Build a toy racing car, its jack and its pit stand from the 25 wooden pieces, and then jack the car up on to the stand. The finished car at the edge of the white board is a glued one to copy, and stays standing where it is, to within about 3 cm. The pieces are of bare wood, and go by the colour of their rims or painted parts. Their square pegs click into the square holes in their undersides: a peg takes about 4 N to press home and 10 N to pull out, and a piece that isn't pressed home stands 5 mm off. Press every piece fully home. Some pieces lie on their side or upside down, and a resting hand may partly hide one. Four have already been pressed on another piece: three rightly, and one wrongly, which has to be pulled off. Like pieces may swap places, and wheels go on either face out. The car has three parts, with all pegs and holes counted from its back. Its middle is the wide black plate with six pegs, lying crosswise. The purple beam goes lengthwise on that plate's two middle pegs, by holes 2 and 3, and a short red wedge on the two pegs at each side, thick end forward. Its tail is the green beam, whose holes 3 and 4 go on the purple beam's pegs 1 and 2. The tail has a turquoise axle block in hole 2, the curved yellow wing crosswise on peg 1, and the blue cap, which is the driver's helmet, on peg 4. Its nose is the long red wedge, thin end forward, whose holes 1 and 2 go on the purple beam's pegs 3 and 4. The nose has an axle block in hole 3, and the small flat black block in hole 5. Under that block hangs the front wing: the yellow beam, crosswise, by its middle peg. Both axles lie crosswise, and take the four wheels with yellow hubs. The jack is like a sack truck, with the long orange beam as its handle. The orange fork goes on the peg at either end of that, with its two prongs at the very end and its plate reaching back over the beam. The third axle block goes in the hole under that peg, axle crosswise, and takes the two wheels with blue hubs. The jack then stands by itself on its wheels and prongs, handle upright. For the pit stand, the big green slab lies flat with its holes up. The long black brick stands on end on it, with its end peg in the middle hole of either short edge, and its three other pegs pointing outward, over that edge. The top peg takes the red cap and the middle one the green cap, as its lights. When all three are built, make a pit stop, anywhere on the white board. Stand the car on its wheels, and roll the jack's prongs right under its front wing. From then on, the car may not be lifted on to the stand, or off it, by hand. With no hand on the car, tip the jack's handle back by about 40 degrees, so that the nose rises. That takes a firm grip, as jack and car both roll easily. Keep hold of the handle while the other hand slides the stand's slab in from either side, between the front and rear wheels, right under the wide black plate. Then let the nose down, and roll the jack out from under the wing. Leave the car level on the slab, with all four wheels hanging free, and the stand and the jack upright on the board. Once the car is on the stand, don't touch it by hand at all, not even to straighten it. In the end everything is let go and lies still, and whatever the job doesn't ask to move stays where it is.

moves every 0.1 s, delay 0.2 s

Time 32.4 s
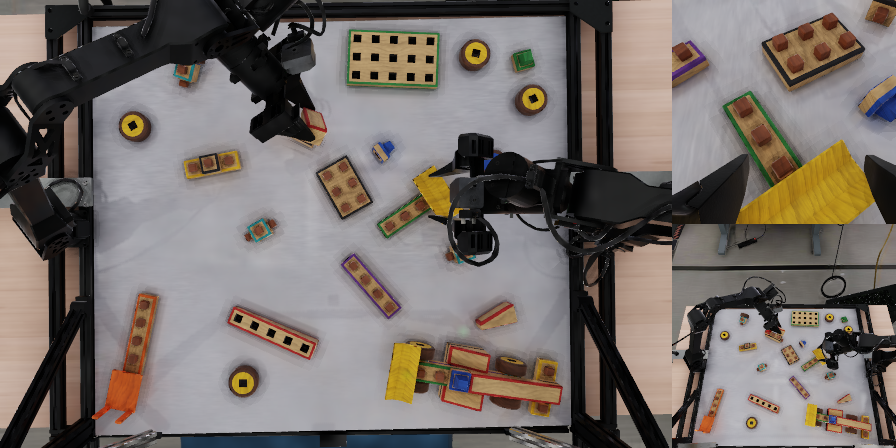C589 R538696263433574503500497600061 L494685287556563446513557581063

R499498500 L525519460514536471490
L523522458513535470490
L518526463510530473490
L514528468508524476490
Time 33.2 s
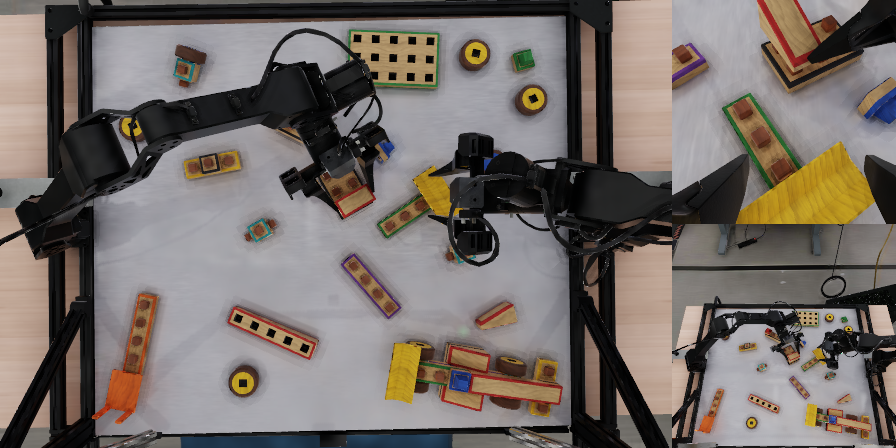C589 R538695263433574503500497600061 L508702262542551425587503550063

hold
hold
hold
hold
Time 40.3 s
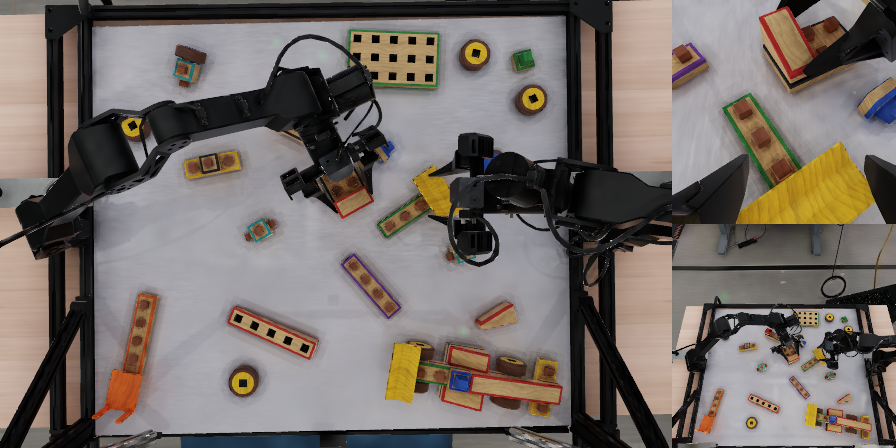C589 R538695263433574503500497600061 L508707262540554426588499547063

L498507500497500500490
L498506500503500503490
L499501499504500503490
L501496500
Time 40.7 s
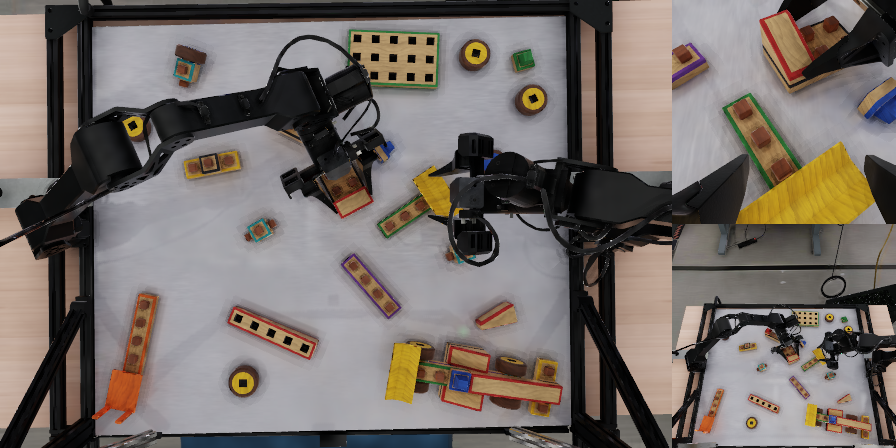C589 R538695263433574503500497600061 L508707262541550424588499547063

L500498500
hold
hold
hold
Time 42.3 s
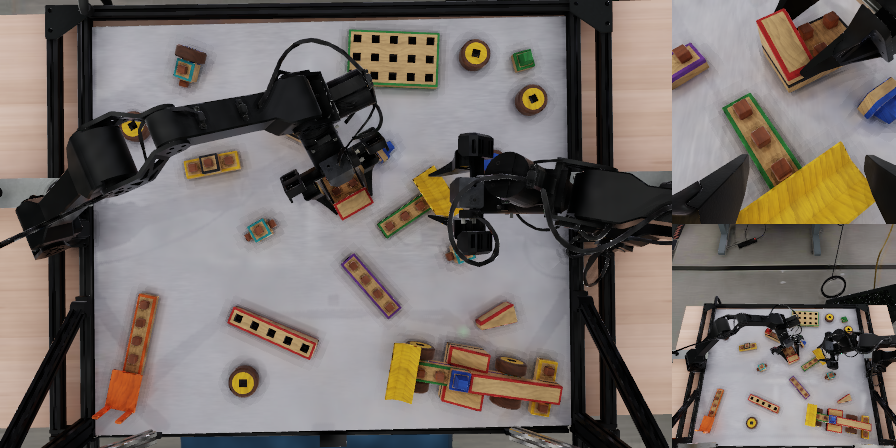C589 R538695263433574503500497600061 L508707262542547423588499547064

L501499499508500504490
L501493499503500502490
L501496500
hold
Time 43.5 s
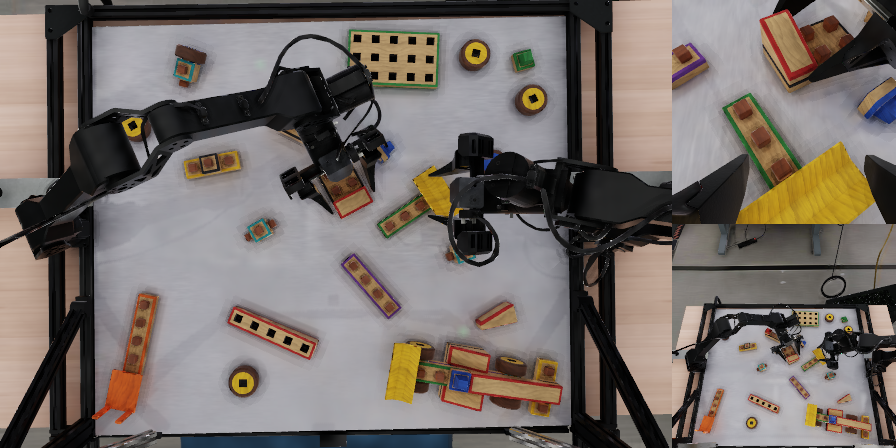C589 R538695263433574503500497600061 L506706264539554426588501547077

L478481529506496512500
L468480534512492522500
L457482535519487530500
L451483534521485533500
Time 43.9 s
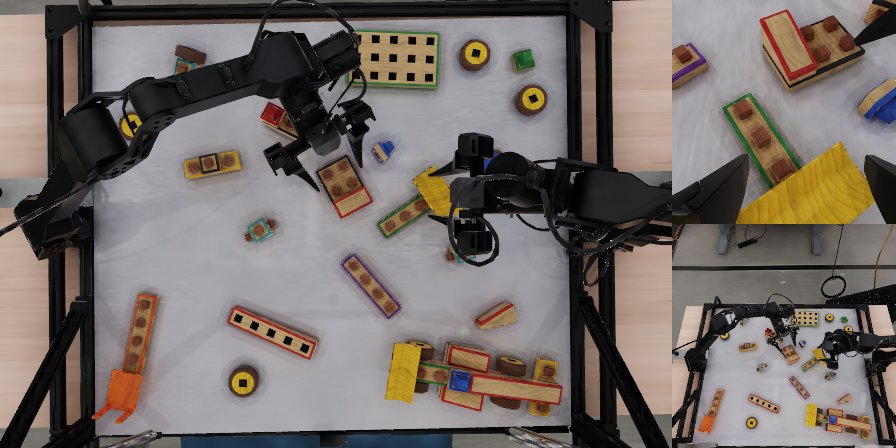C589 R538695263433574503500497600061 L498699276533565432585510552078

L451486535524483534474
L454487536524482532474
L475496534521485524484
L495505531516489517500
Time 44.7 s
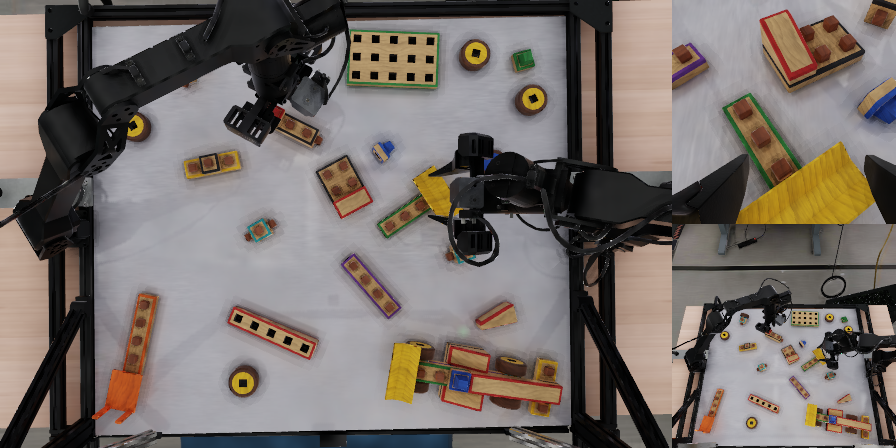C589 R538695263433574503500497600061 L479696299496597476549523584053

hold
hold
L501508497502499500500
L501518495504497500500
L500528493504498501500
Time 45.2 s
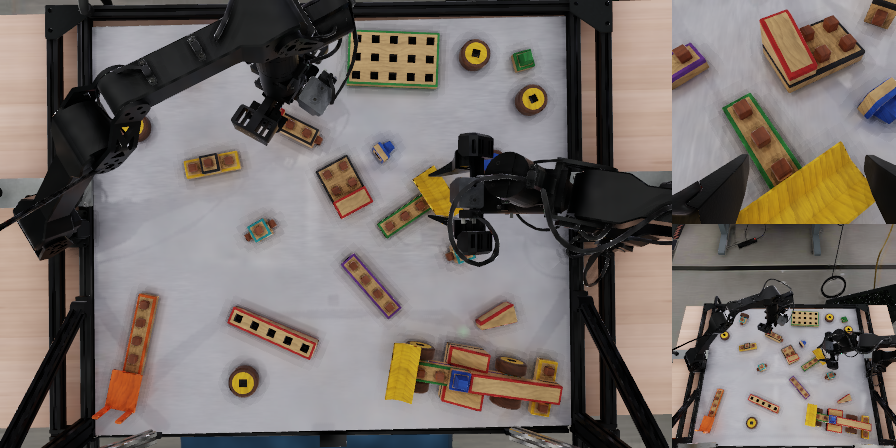C589 R538695263433574503500497600061 L479697299496597476549523584053

L500531492503498501500
L500525493
L500519495
L500509498500501499460
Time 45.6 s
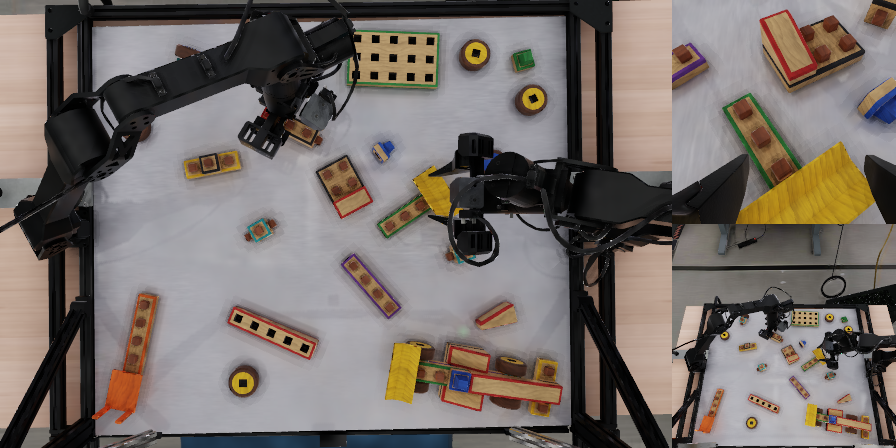C589 R538695263433574503500497600061 L479709296496598481546519587053

L499503499500501500460
L501500500500500500460
L500499500500500500467
L500499499500500500467
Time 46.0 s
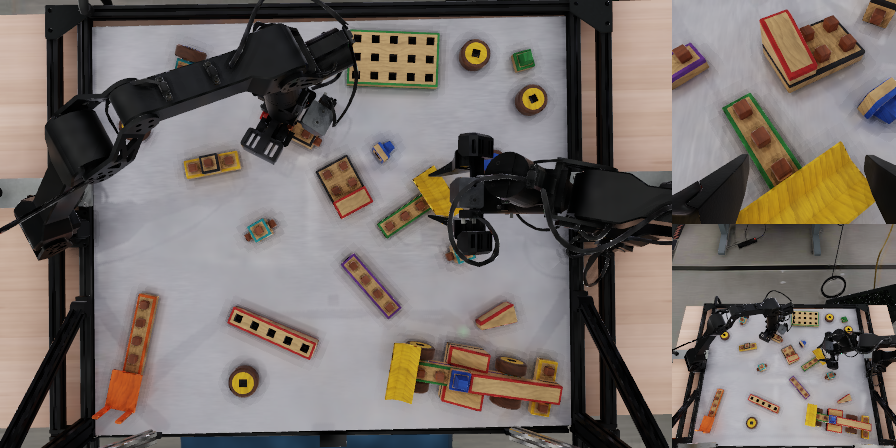C589 R538695263433574503500497600061 L479711296496598481546519587034

L500500499500500500467
hold
hold
hold
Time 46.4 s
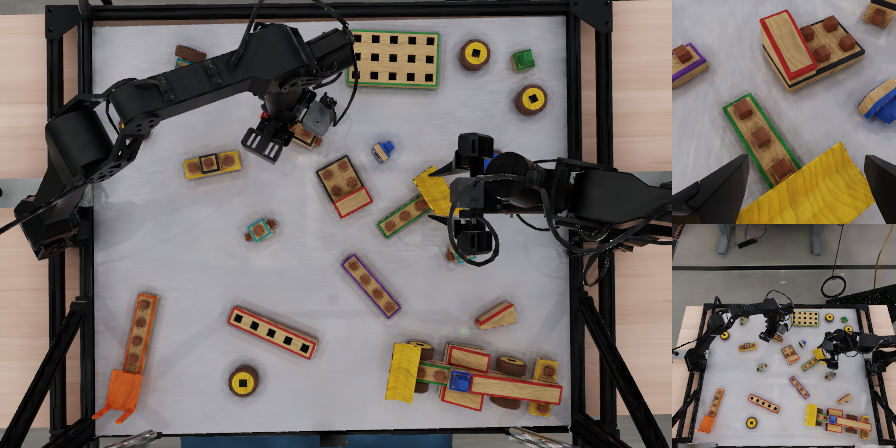C589 R538695263433574503500497600061 L479711295495598481546519587034

hold
R502493506500503500490 L500491501501497500490
R504485511500506499490 L499483502502494501490
R510486530498515498494 L496485510508480501490
R516491546497524497500 L493492517513468502490
R525499556496530495500 L494504517513468501490
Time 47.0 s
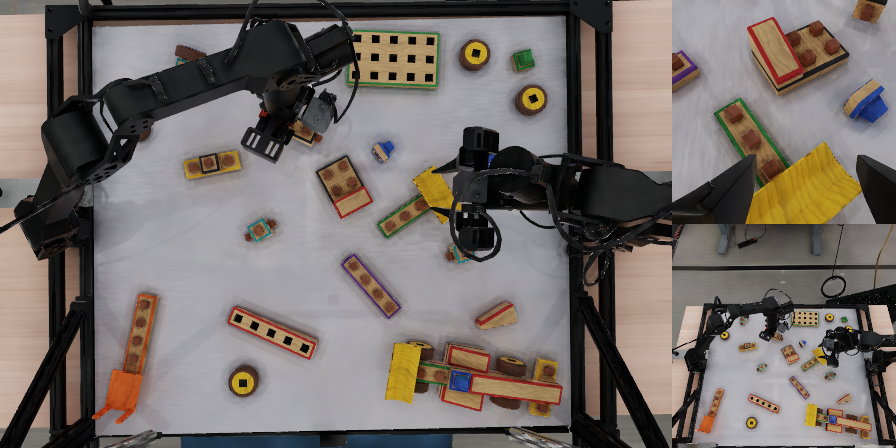C589 R539692268434575508509497600052 L478706296496599484537517592034

R529503556495531495500 L495511514511473500490
R536508555495532496500 L497515506506486499490
R539509552495532496500 L499515502502495499490
R544511548495532496500 L500508501
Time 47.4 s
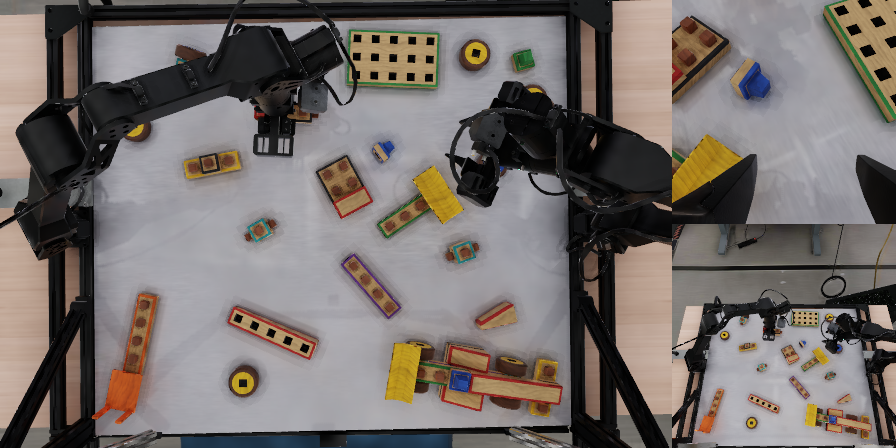C589 R549692291448580530550501587052 L476709302498600499499501600034

R547512545495532496500 L500503500
R550514540496532497500
R552516537496532497500
R544518530496526498500
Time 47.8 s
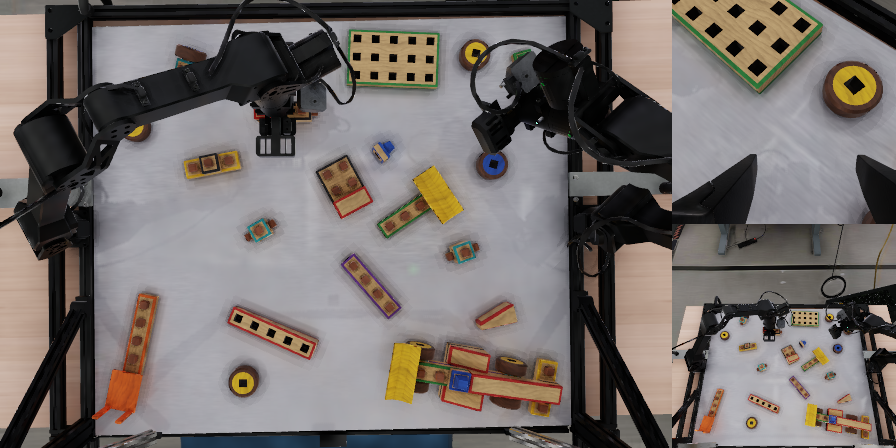C589 R565696308467584542580501561052 L476711302499600500500500600033

R536519524497521499500
R521518516498512499500
R510515511499506500500
R503508505
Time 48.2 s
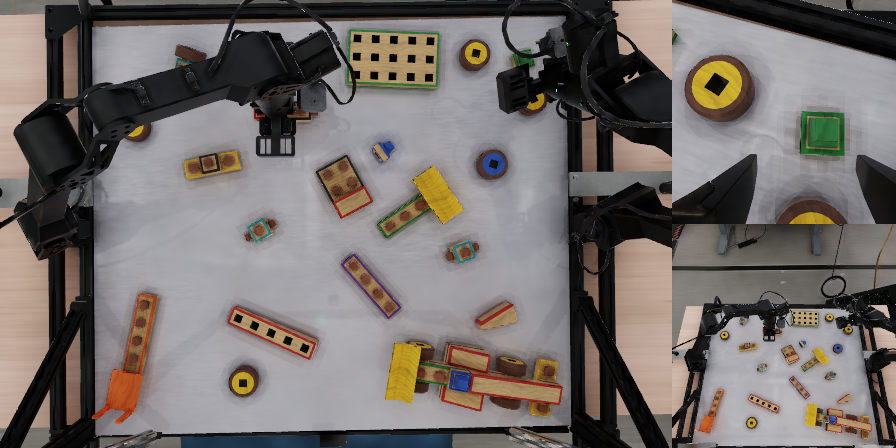C589 R582704321486587547596500528052 L476711302499600499500501600033

R501503502
hold
hold
hold
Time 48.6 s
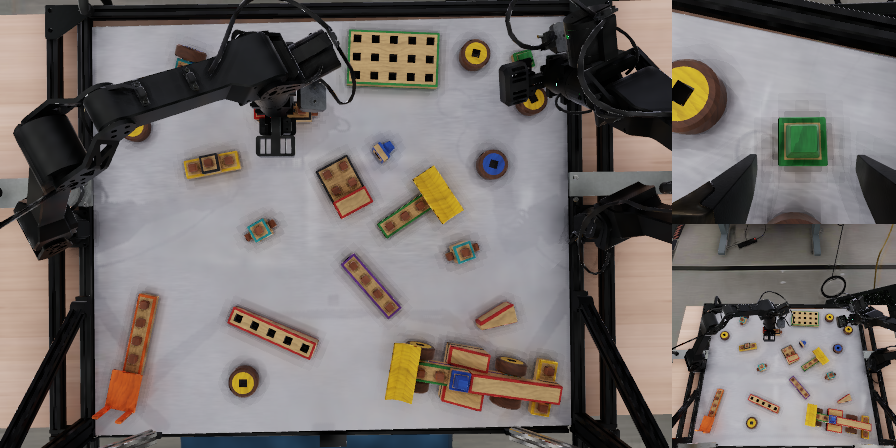C589 R583707322487587547596500526052 L476711302499600499500501600032

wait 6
R498509504
R497517510
R497519511
R498516509
R499509505500500500460
R500503502500500500460
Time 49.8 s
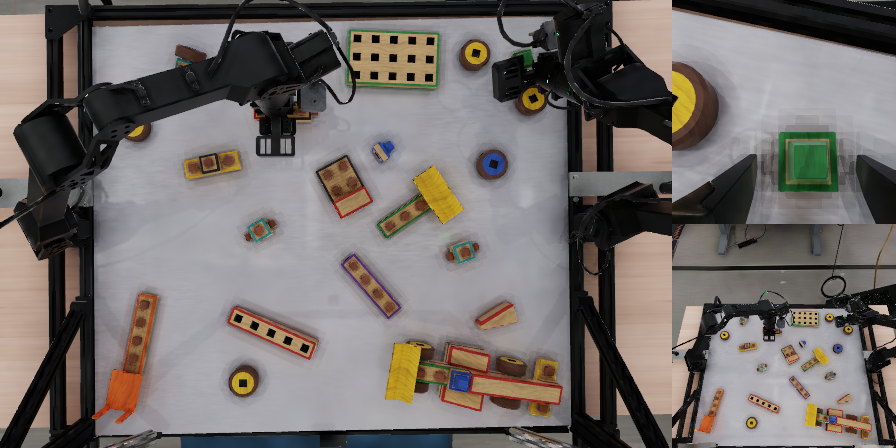C589 R582713325487587547596500527052 L476711302499600499500501600032

R500500500500500500461
R499500500500500500470
R499500500500500499470
R500500499500500500470
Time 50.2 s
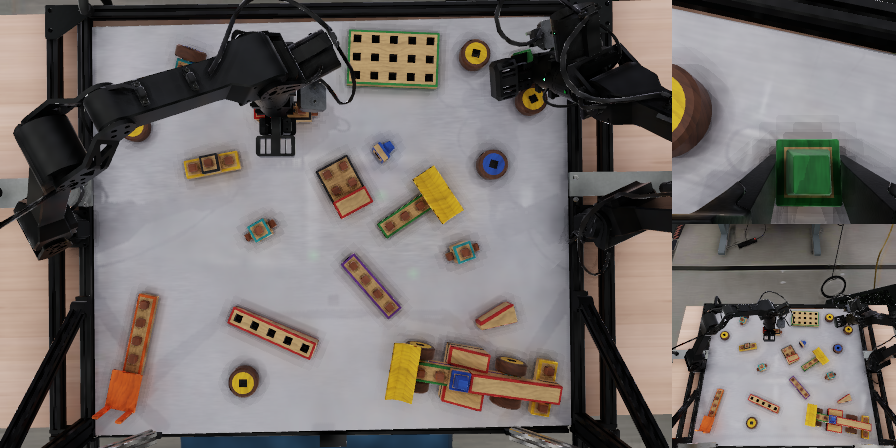C589 R582714326487587547596500527030 L476711302499600499500501600032

R500500500
hold
hold
hold
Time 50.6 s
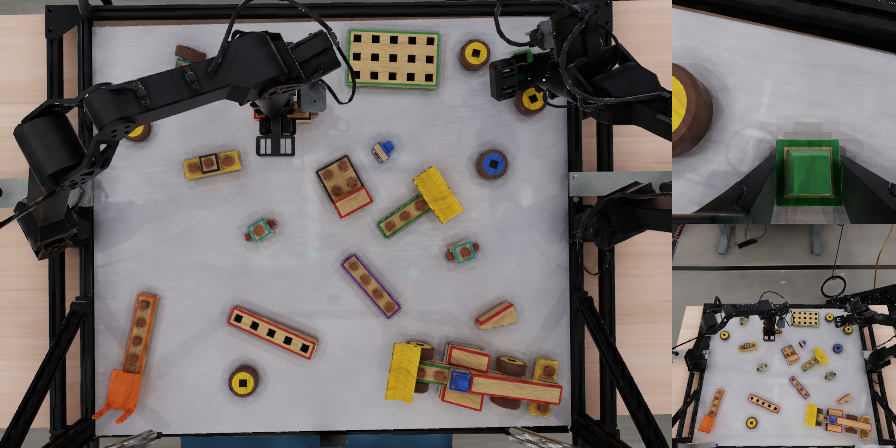C589 R582714326486587547596500527030 L476711302499600499500501600032

L500500500500500500514
L500499500500500500514
R498489501 L500490500500500500513
R496479502500498500490 L501479501
R478470509500491500490 L501472501
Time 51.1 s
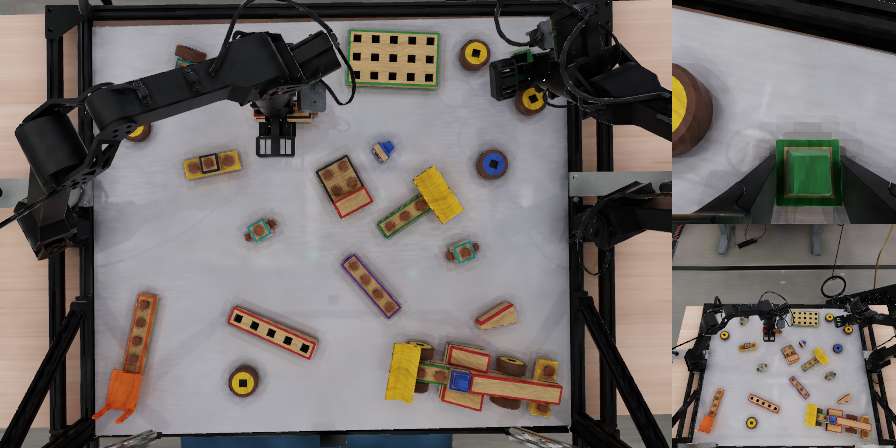C589 R581713326486587547596500527030 L476711302499600499500501600045

R461466515500485500490 L500468501
R446467516500481500490 L502466499
R441472514500479500490 L504465495
R437477510500478499490 L513473475502503497500
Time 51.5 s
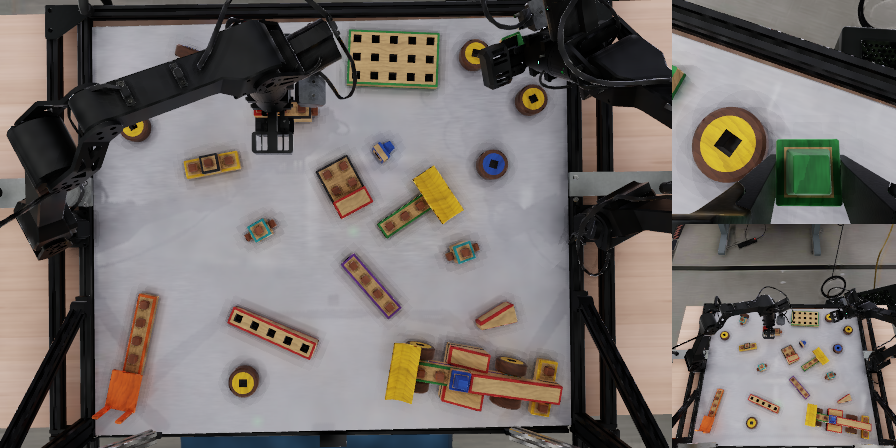C589 R568701331479587544590500543030 L476699302499600499500501600045

R435479507500478499490 L520481456503506494500
R434482502501478500490 L522490443502507493506
R434485498501478500490 L520496440502507493506
R433489492501478500490 L515500438501507493500
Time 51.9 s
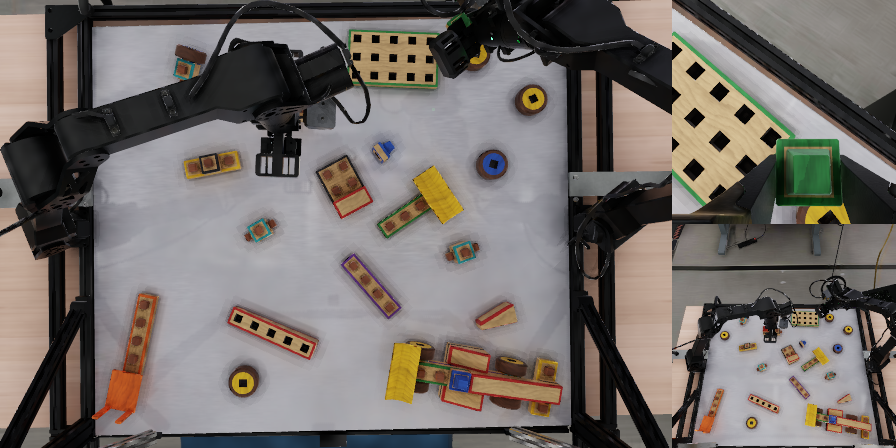C589 R542693333467588535573500568030 L483691287505600502507498600048

R434491488500479500490 L512501437501507492500
R435494482500478500490 L506503436500507493500
R436495478501478500490 L503503436499507493500
R438499473501479500490 L498504436498507493500
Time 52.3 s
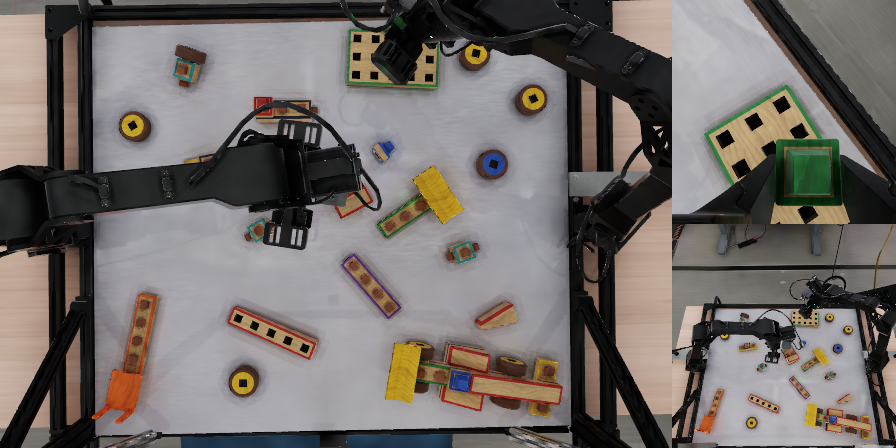C589 R516690328458588524550500587030 L488692261514599502516496599051

R440502470501479500490 L494505436498507492500
R442506465501479501490 L489506437497507492500
R445509462501479501490 L486507437497507493500
R455513464501483501490 L481509440496507494500
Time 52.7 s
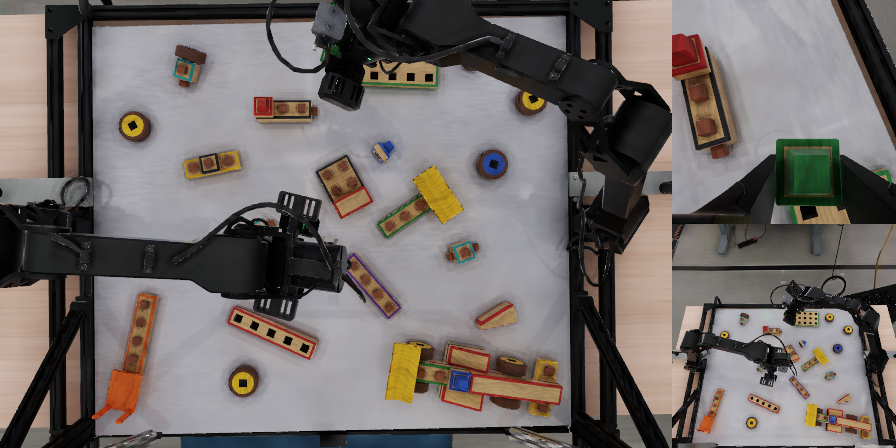C589 R495691317453587513525500597030 L487694238523597498525496597051

R463515467501485501490 L478511441495507494500
R477516480500491500490 L480513449495506494500
R488516490500495500490 L483515458496505495500
R496508497 L491515474497503497500
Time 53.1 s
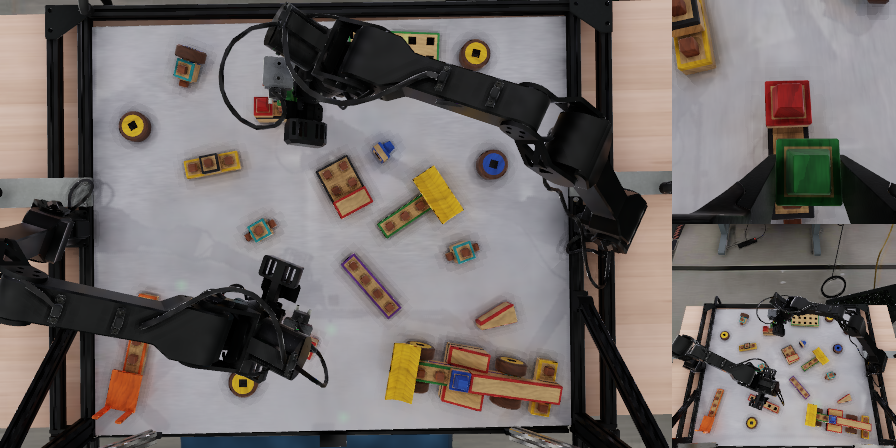C589 R477698301451587501500499600030 L479699211531594489535500594051

R498502499 L497513486
R500499500 L501507495
L501501499
L501498500
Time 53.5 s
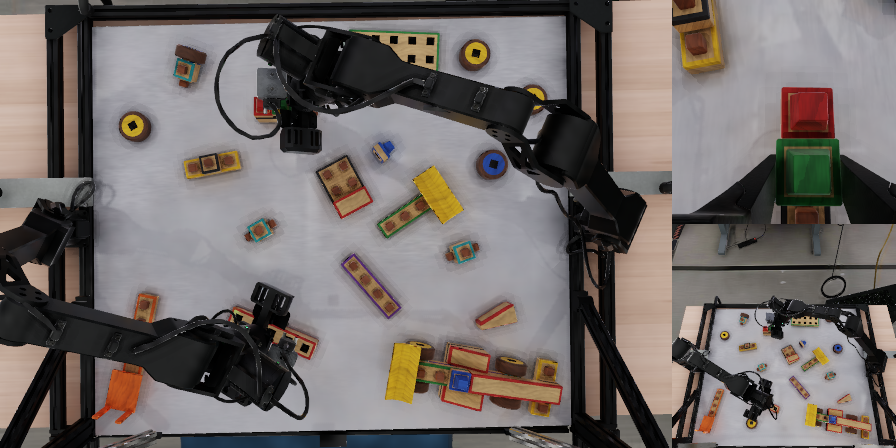C589 R477700301451587500499499600031 L476704204533593486538501593051

hold
hold
L501498499
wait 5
R499501501 L503508499
R499502503500502500490 L506516498
R499504502 L506519498
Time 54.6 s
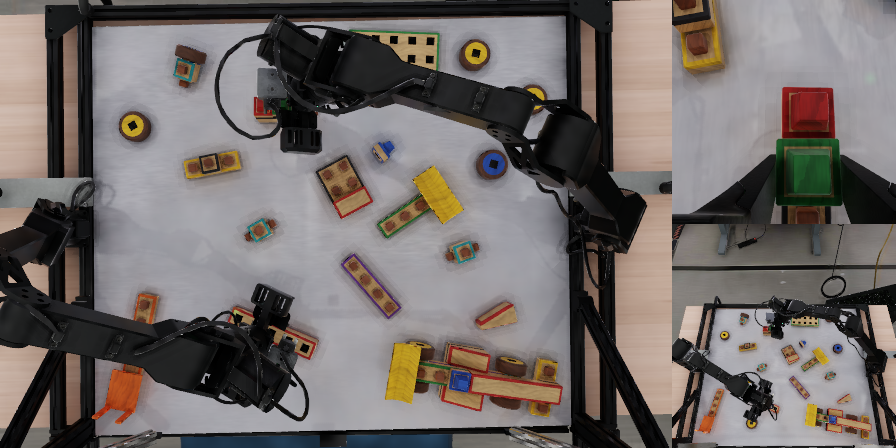C589 R477700301450587500499499600031 L477705204534593485538501593051

R500506501 L506517498
R499506499 L503510499500501500460
R500505500 L501503499500501500460
R500503500 L499501500500500501462
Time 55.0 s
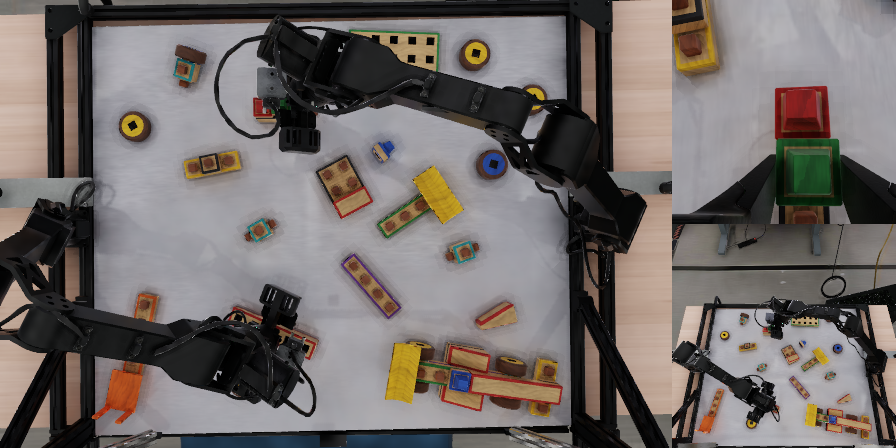C589 R476702301450587501501499600031 L479711203534593485538501593039

R500503500 L499500500500500500470
R500504500 L499500500500500500470
R500505500 L499501500500500500470
R500507500
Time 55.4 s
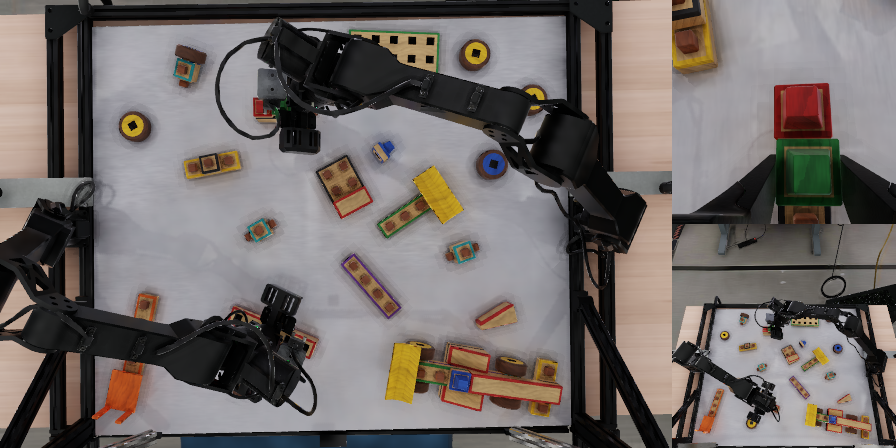C589 R476703301450587501501499600031 L479711203534593486538501592031

R500508500
R501509500
R502509500
R502508499
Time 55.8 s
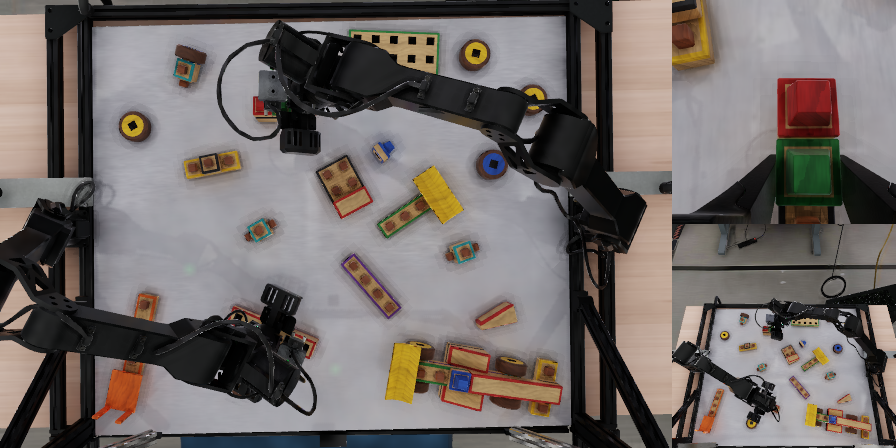C589 R476705301450586502501499600031 L479711203534593485538501592031

R502505499
R501501500
R500497501
R499498501
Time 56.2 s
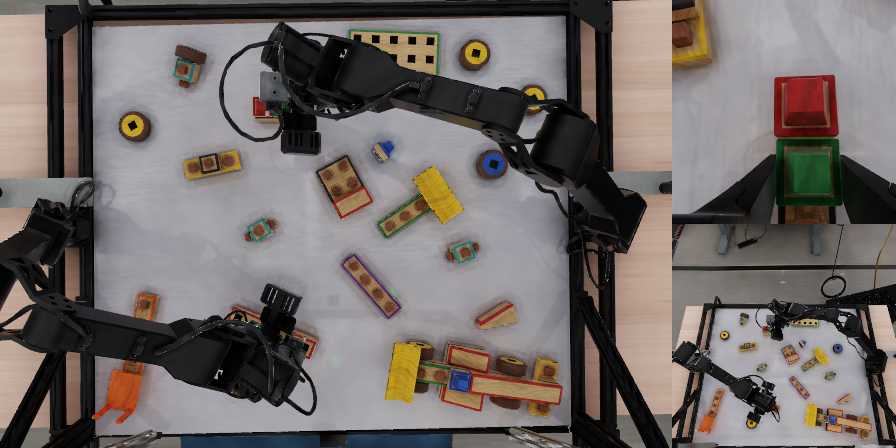C589 R476705301449586502501499600031 L479711203534593485538501592031

hold
R500503499
hold
R501503500
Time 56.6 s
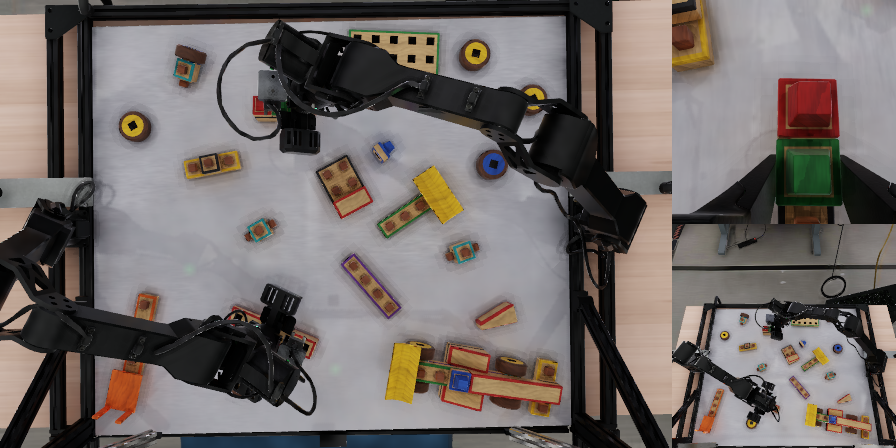C589 R476704301450586501501499600031 L479711203534593485538501592031

R501502500
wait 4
R500499499
R501504498500500497490
R503510499499500494490
R502508499500500501490
R501503499500500510490
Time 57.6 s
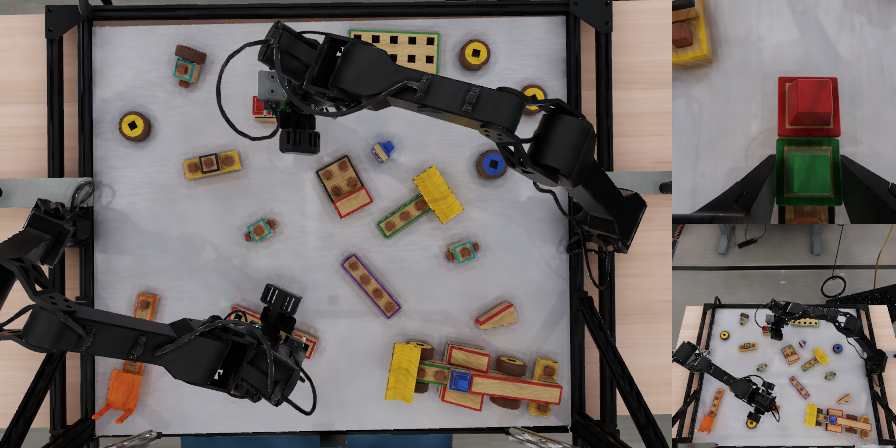C589 R476706301452588501501499600031 L479711203534593485538501592031

R501503499500500500490
R501505499499500486490
R502502499500500497490
R503503499500499515490
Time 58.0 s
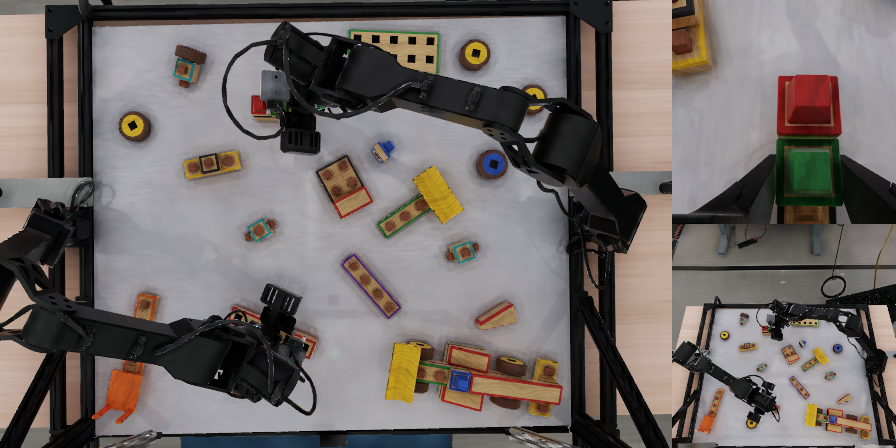C589 R476705301453588502501499600031 L479711203534593485538501592031

R501504500500500509490
R500504499500500494490
R500497500500500492490
R500494500500500497490
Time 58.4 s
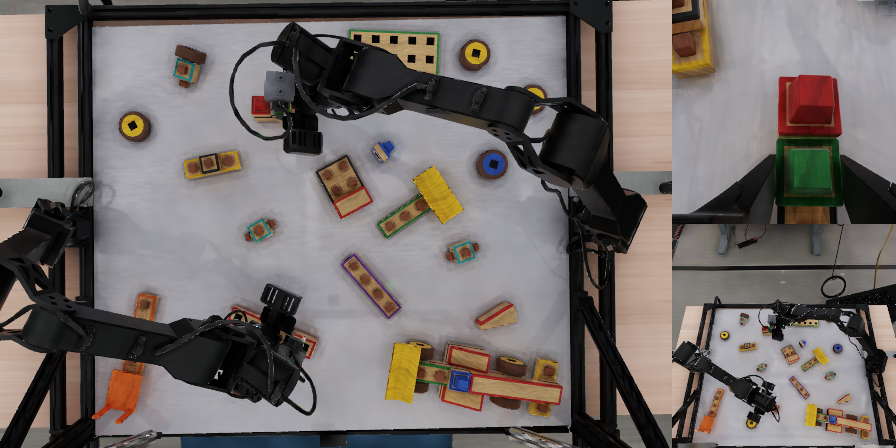C589 R476705301447585502501499600031 L479711203534593485538501592031

R499496500
R499498500
hold
R499498500
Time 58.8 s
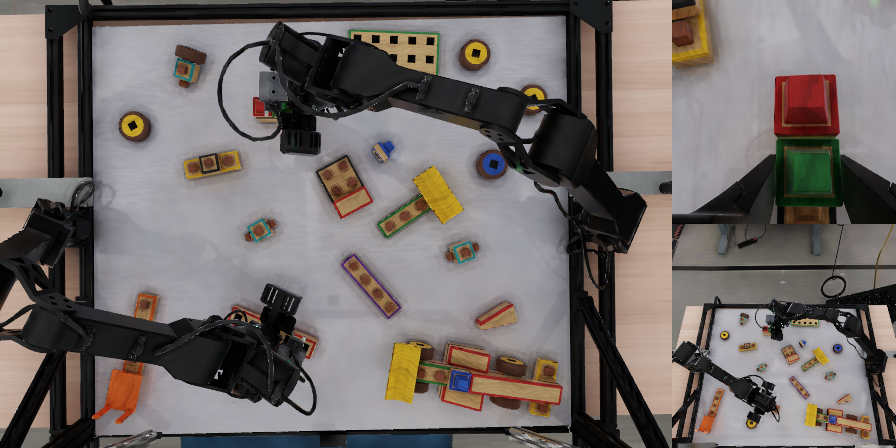C589 R476705301450587501501499600031 L479711203534593485538501592031

R500499501
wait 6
R500499499500500500515 L502490500499499500490
R500499501500500500515 L503481501499497499490
R505491501500500500514 L514471509493484492490
R510482499 L523467517488471487490
R517476502500501499500 L528470525483463484490
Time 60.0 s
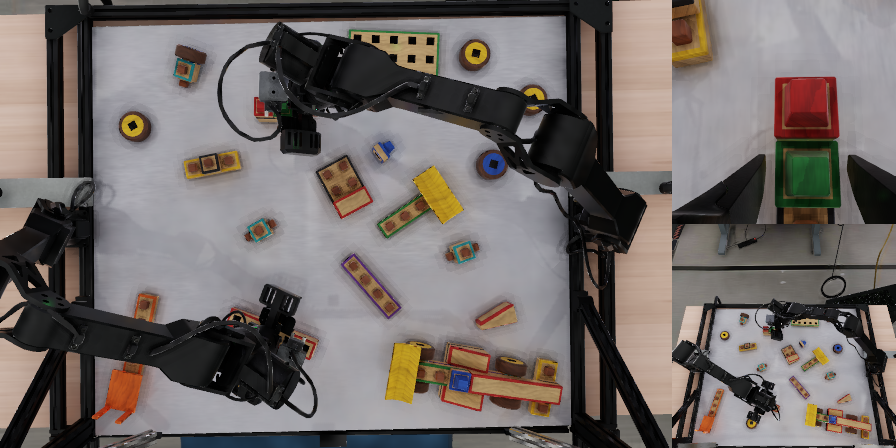C589 R477705301451587501501499600044 L480705204537592485532503595031

R522473505501502498500 L527473527480461483490
R535479519502506493500 L523475529477462482490
R546485532504510488500 L521475531476464482490
R552486541508513484507 L517475532474466482490
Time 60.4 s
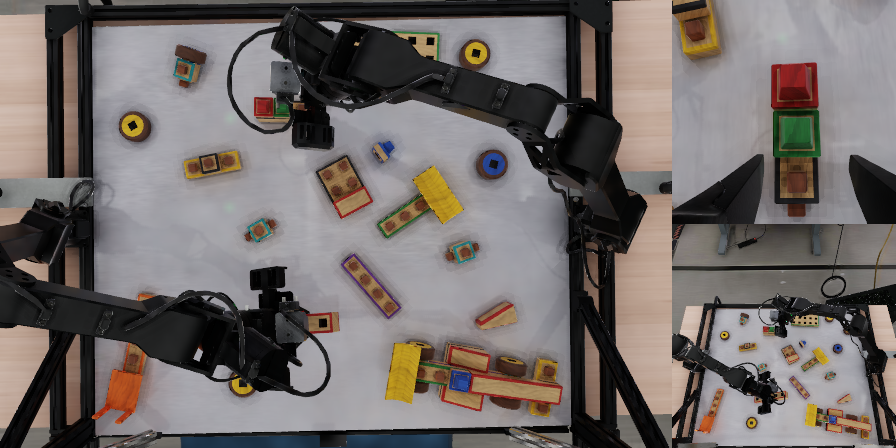C589 R485695304454589504504498600045 L490695215565576491482527595031

R552483541511513483507 L514475533473467481490
R545468536518511484500 L508474535471468480490
R539456530524509484500 L505474537470469479490
R518443509528503489500 L500474539468472478490
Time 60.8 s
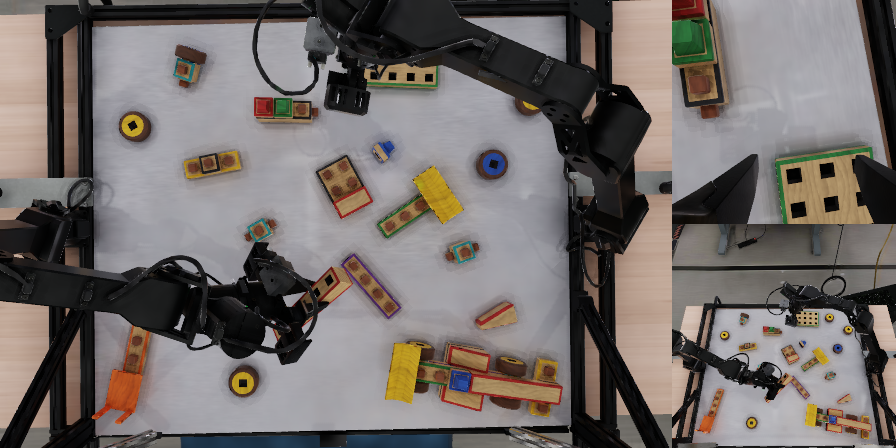C589 R506688321477594524518480596051 L495685228584554502456565562031

R502438493529499493500 L496474539468473477490
R487443474526494498500 L490473540467476476490
R480449463522492501500 L487473541467477475490
R478459454518490502500 L482472543467479473490
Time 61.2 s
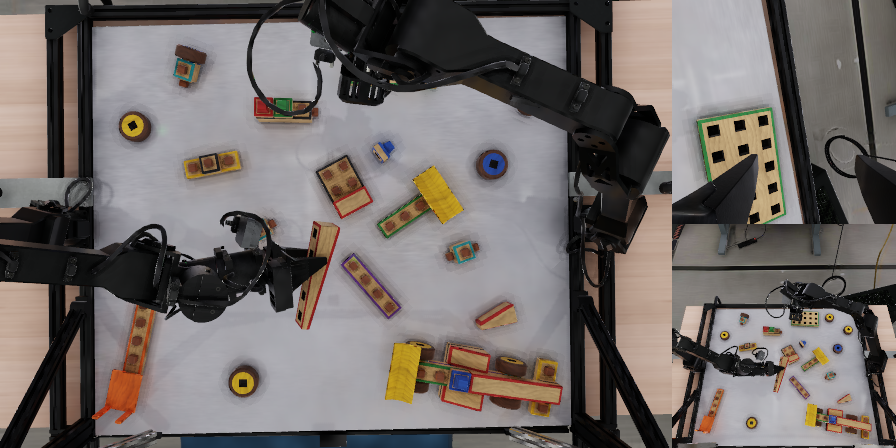C589 R508665321486579559513442581051 L494675244594529519469594511031

R477464449516488503500 L479471543467481472490
R480471445514487503500 L479474540472485475490
R481478442512487503500 L480476536477489478490
R483484438510487503500 L488482526487494487490
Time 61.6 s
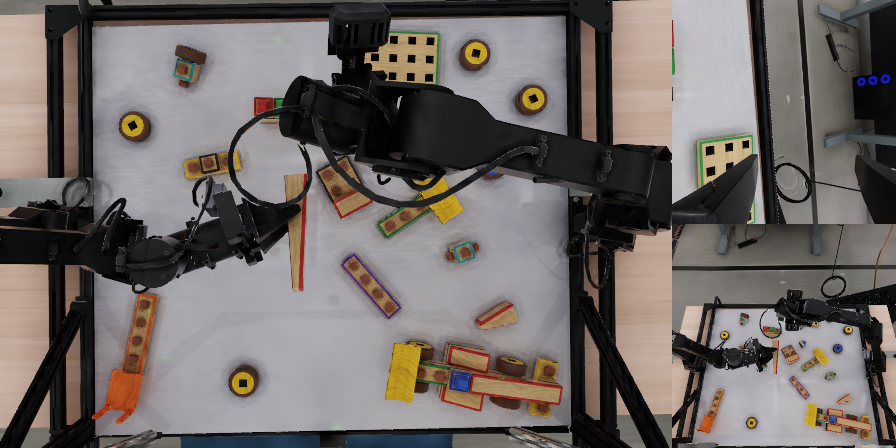C589 R499650302471563572502425567051 L486665260593505537509593465031

R485489437509486502500 L494486517493497493490
R489497436508485500500 L498492507498499498490
R490502436508484499500 L499496502
R491510444507485498500 L500498500
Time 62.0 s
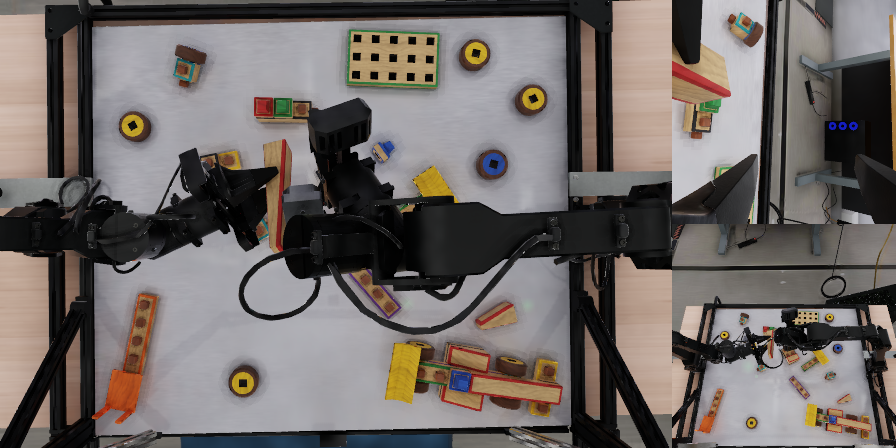C589 R493646276455553572492417556051 L482660268590499543523586455031

R492515454506486497500
R492516476504491498500
R491512492503495499500
R494506501
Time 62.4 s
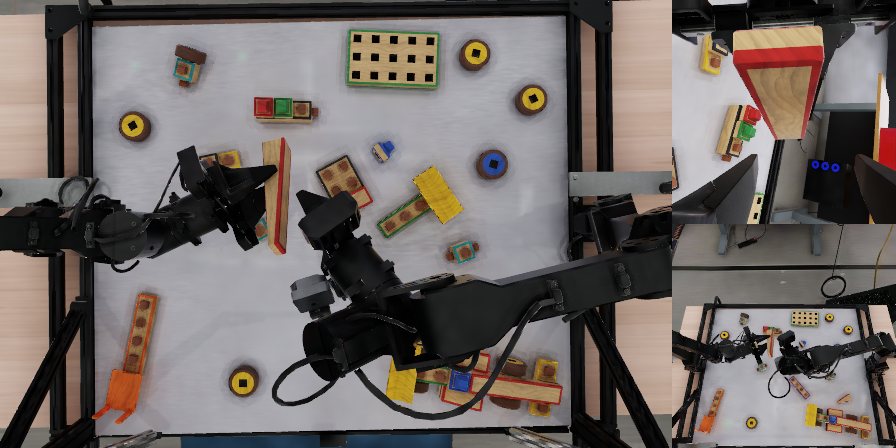C589 R490651257443549566479414546051 L482660268590499543523586455031

R498502500
hold
hold
hold
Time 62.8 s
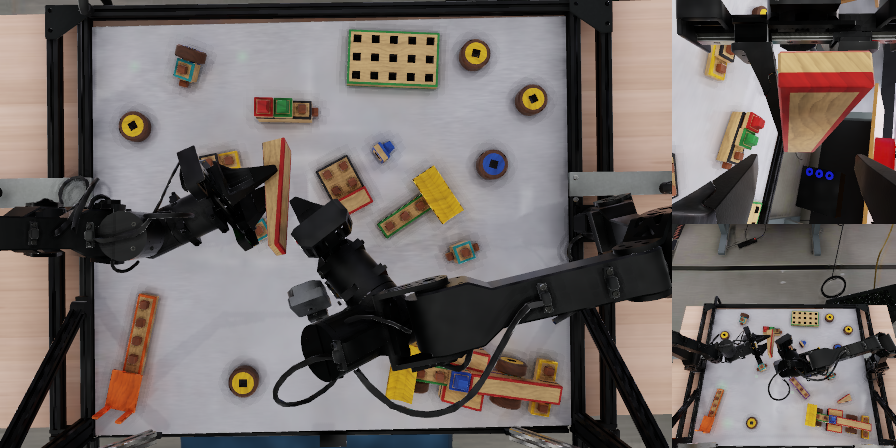C589 R489653258443548566478413544051 L482659268590499543523586455031

hold
R496501503
R491503508
R487507513
R485509515
R488509512
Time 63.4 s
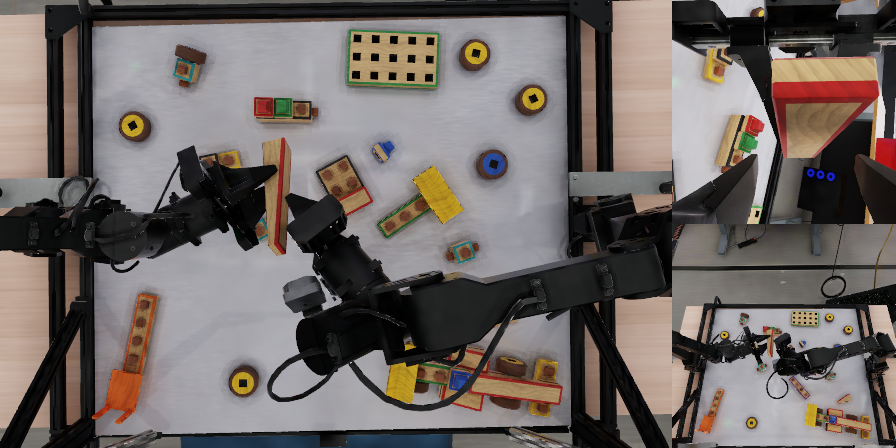C589 R486654261442548566479413545051 L482659268590499543523586455031

R491506509
R496503504499500500460
R498501501499500500460
R500500500500500500461
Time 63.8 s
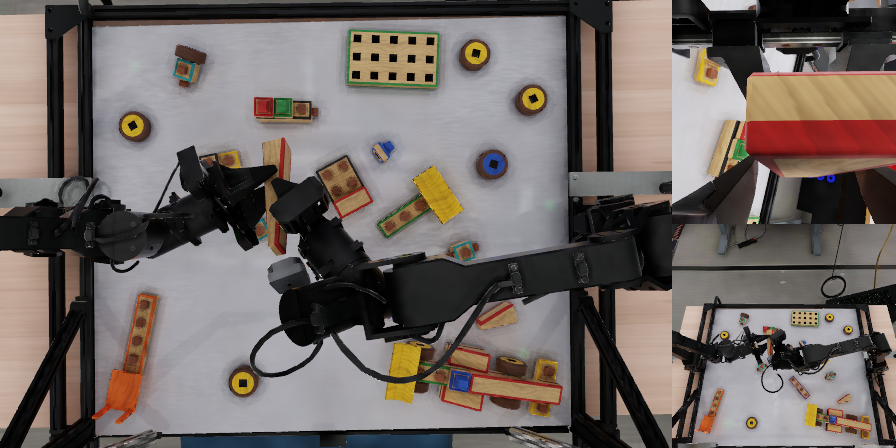C589 R482657265443548566478413545039 L482659268590499543523586455031

R500499500500500500470
R500500500500500500470
R500500500500500500470
hold
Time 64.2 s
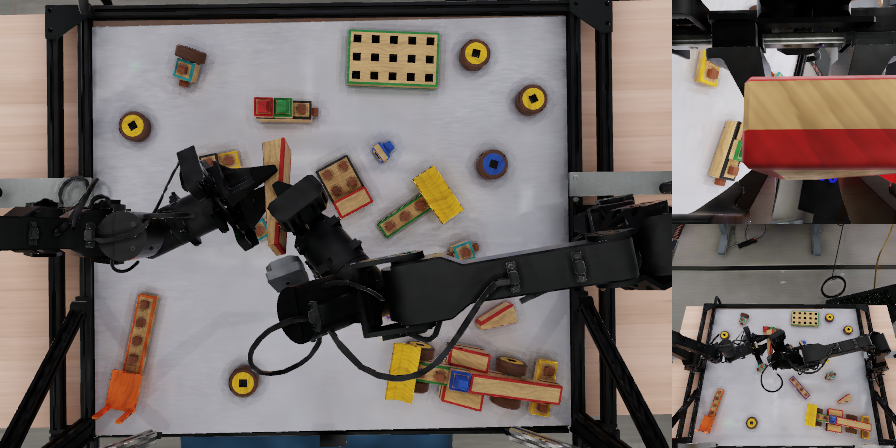C589 R482657265443549566478413545031 L482659268590498543523586455031

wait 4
R500499500 L500500500500500500521
L500500500500500500521
L492501496500500500519
L483500493
L475501488504501503500
L472500485508502506500
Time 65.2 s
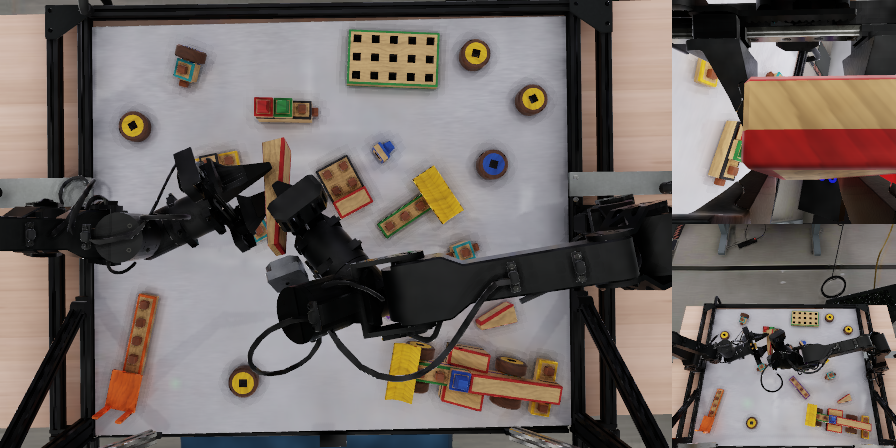C589 R482657265443549566478413545031 L479659266591498542523586455051

L478503485521505514500
L485505486532508521500
L489506488538511524500
L491506489538513524500
